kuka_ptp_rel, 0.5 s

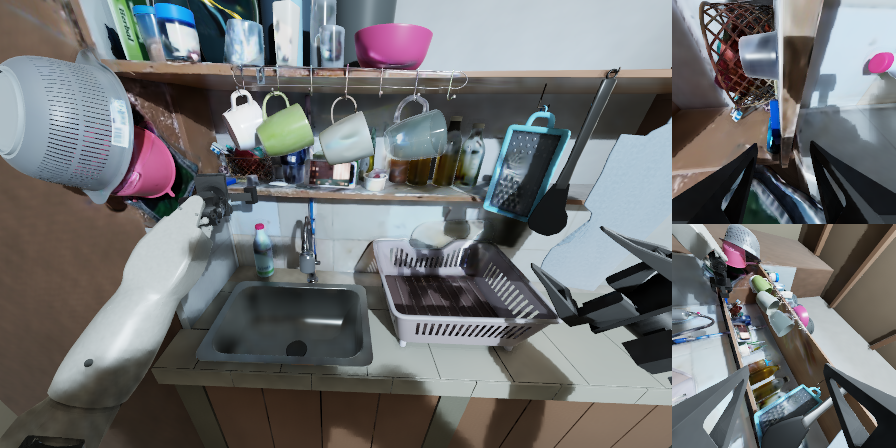R joints 18 -46 -25 133 11 30 3, 425 -267 562, 51 69 51, -27 -44 86, 89. L joints 39 35 -13 -99 -69 28 49, 780 391 528, 95 28 -10, -10 -2 -100, 62. Torso joints -380. Base. Camera 145 59 742, 90 0 -44, 1 -100 1

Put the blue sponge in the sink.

L: PTP_REL {A1 1.98, A2 -2.05, A3 -0.14, A4 7.31, A5 0.82, A6 -2.42, A7 -5.60}
L: GRIP(62.1)
